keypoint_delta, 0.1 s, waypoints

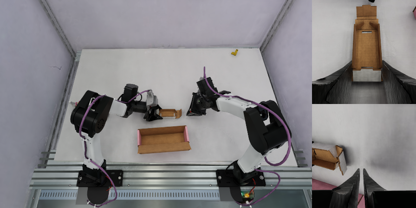R 128 916 473, -40 85 34, 88 46 -10, 5. L -11 928 479, 95 31 -1, -1 0 -100, 45. Camera 946, -3 87 50, 100 4 0

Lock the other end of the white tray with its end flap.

R513528500453459506439463511 L500500500500500510500500490
